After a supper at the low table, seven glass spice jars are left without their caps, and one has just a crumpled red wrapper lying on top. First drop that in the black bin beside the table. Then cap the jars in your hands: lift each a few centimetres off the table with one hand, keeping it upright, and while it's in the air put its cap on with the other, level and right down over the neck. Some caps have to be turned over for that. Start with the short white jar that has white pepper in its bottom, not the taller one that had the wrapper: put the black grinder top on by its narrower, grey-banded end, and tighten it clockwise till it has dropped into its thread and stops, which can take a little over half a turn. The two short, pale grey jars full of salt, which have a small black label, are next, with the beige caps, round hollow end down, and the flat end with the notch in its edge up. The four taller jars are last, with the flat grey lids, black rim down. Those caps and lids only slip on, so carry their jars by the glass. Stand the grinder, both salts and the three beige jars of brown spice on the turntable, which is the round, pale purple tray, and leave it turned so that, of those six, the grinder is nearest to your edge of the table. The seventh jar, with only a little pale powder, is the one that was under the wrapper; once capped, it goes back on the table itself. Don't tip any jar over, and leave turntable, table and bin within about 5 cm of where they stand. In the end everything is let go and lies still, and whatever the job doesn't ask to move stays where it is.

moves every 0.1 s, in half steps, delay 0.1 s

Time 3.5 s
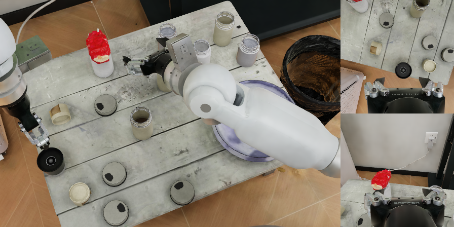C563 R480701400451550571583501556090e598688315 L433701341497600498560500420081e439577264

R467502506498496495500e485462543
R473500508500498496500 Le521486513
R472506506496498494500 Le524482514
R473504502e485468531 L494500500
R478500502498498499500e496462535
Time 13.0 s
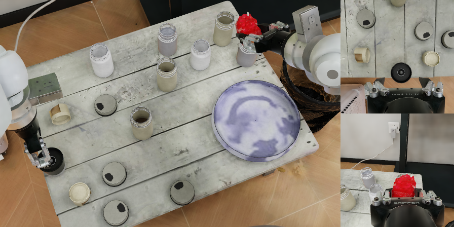C563 R549702414459556572587499550050e658636324 L433718338497600499537500407081e444580271

R555530497498504499490
R555530498
R553528498499504502490
R556530499
R559532498
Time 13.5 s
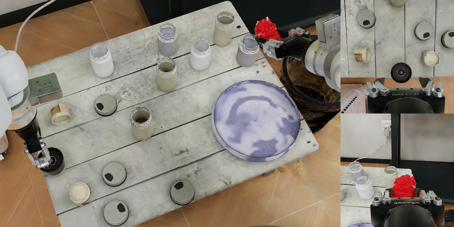C563 R561708414460555573588499548050e665634318 L433718338497600499537500407081e444580271

R566532501498506499490
R573536501498506499490
R574536500497504501490
R552526500
R545522501500506500490
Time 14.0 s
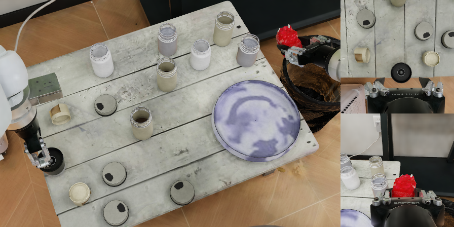C563 R576714414462556574589500546050e670631312 L433718338497600499537500407081e444580271

R543522500
R558532500
R562530501498504499490
R560528501
R558528500499506502490e513500479
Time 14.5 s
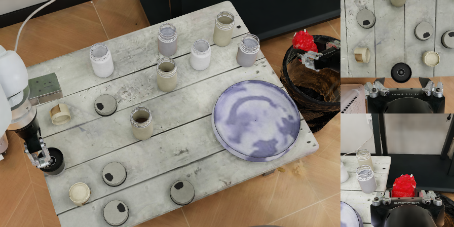C563 R588720414464555575590499544050e673630308 L433718338497600499537500407081e444580271

R560528501499506502490e512502481
R556524501
R538514502
R533512505500504500490
R530512501
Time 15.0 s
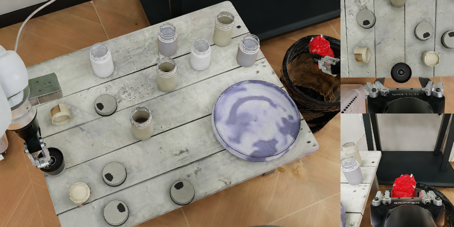C563 R599725415465555576591500542050e675629304 L433718338497600499537500407081e444580271

R528512501
R524512499
R520510499
R522510500500504500490
R519508501
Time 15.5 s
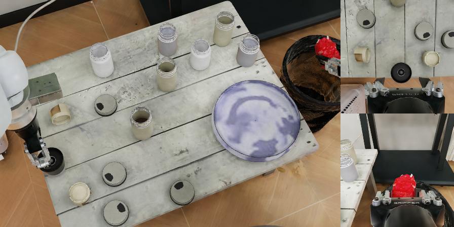C563 R604727415466555576591499541049e675629304 L433718338497600499537500407081e444580271

R517510500
R515508500
R516508498
R515508500
R513506499
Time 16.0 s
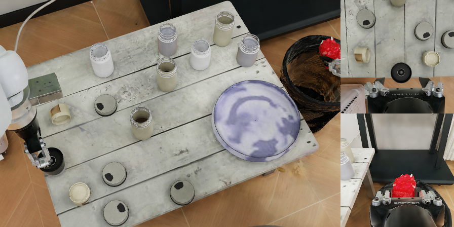C563 R607728415466555576591499541049e676628303 L433718338497600499537500407081e444580271

R509504499
R503502499
hold
hold
R503502499499502502536
R502500501499502502536
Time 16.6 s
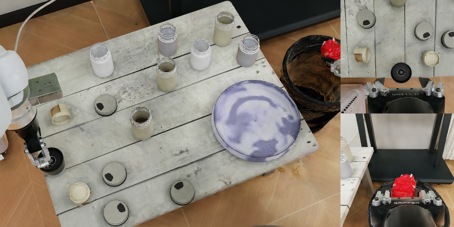C563 R608729415467555576592500540052e676628303 L433718338497600499537500407081e444580271

R507488488500500500531
R511476472500500500513
R480454470
R443438475500496500500
R406424488501492503500
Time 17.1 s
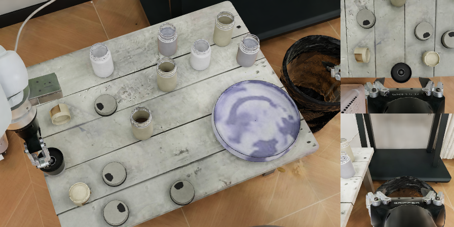C563 R605722409467556576591499541084e677625300 L433718338497600499537500407081e444580271

R399422498503494503500
R394426500503494503500
R394430500501492503500
R411452501501490503500
R426470502501488503500
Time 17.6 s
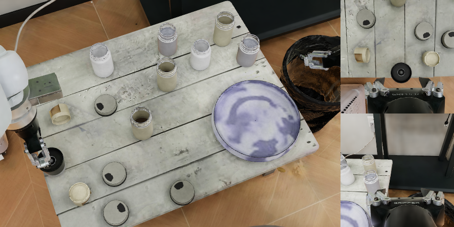C563 R583707409462555574589499546084e676627303 L433718338497600499537500407081e444580271

R438496499499490502500
R436500502501492503500
R439508501
R439508501500496500500
R438508499500494500500e475538524
